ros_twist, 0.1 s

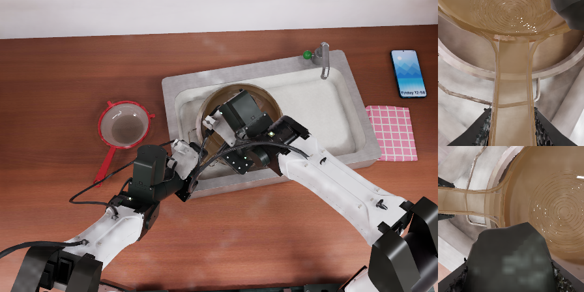R 325 -7 143, 34 24 -91, 74 -66 10, 47. L 312 81 77, 56 -57 -60, -72 -69 -1, 24. Camera 19 34 909, 38 -1 -93, -4 -100 -1

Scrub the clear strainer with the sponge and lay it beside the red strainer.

right_twist: {linear: {x: -0.009, y: -0.002, z: -0.021}, angular: {x: 0.00, y: 0.00, z: 0.00}}
right_gripper: {position: 0.006}
left_twist: {linear: {x: -0.004, y: -0.004, z: 0.002}, angular: {x: 0.00, y: -0.02, z: 0.08}}
left_gripper: {position: 0.000}
